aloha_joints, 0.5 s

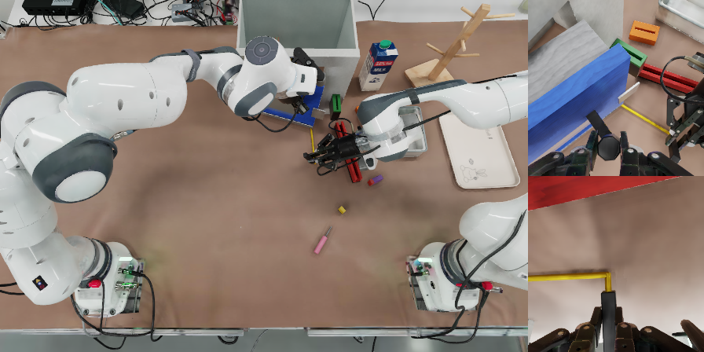R joints -41 66 74 -144 59 193 37, 352 -136 51, -1 78 -62, -100 -2 -1, 16. L joints -50 27 -4 -100 2 151 1, 463 -77 210, 24 -32 -92, -82 -57 -1, 23. Camera -89 21 1043, 35 1 -94, 0 -100 -1
[-0.865, 0.463, -0.069, -1.752, 0.042, 2.628, 0.025, 0.27, -0.717, 1.153, 1.294, -2.513, 1.037, 3.364, 0.643, 0.19]

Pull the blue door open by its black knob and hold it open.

[-0.770, 0.215, -0.166, -2.118, -0.064, 2.711, 0.233, 0.00, -0.831, 1.413, 1.327, -2.655, 0.919, 3.576, 0.615, 0.00]
